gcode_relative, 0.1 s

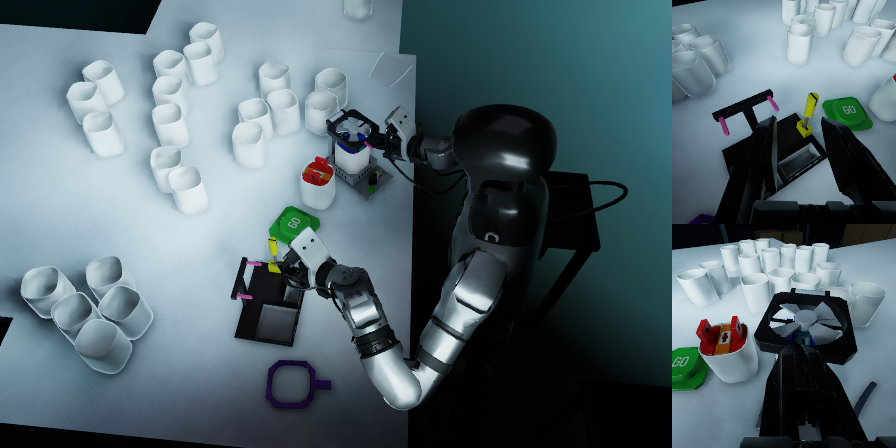R 287 -233 151, 93 -18 -33, -20 -98 0, 3. L 332 127 174, 85 -30 -43, -34 -94 0, 36. Camera 58 608 1090, 20 -53 -83, -94 -35 0

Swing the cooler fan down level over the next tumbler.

T1 G91 G1 X-2.8 Y0.2 Z4.0 A0.0 B0.0 C0.0 S2.0
T2 G91 G1 X0.0 Y0.0 Z0.0 A0.0 B0.0 C0.0 S36.3
